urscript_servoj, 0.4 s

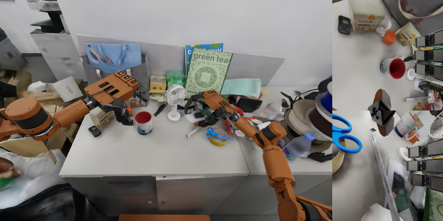R joints 126 -89 -71 -48 -81 -60 100, 609 -151 56, -32 50 -81, -94 -4 34, 66, tips -132 -48 136, -169 -123 131, -145 -151 130, -123 -178 110. L joints -156 -47 -9 114 19 -29 96, 533 146 171, -11 3 -99, 99 11 -10, 92, tips -133 47 138, -184 152 124, -160 181 123, -132 205 111. Torso joints 615. Base. Head 0 46. Camera 85 1 664, 69 0 -72, 1 -100 1
servoj([2.2073, -1.5515, -1.2379, -0.8452, -1.4205, -1.0529, 1.7454]) # right
rq_move(106) # right
set_thumb([-0.132, -0.048, 0.136]) # right
set_index([-0.169, -0.123, 0.131]) # right
set_middle([-0.145, -0.151, 0.130]) # right
set_ring([-0.123, -0.178, 0.110]) # right
servoj([-2.7200, -0.8121, -0.1550, 1.9879, 0.3320, -0.5091, 1.6674]) # left
rq_move(61) # left
set_thumb([-0.133, 0.047, 0.138]) # left
set_index([-0.184, 0.152, 0.124]) # left
set_middle([-0.160, 0.181, 0.123]) # left
set_ring([-0.132, 0.205, 0.111]) # left
set_torso([0.615])
set_base([0.000, 0.000, 0.0000])
set_head([0.0002, 0.8031])

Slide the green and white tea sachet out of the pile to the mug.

servoj([2.2096, -1.5509, -1.2353, -0.8309, -1.4154, -1.0568, 1.7325]) # right
rq_move(108) # right
set_middle([-0.144, -0.150, 0.130]) # right
set_ring([-0.124, -0.178, 0.108]) # right
set_index([-0.185, 0.152, 0.124]) # left
set_ring([-0.132, 0.206, 0.111]) # left
set_base([0.000, 0.000, -0.0002])
set_head([0.0003, 0.8020])
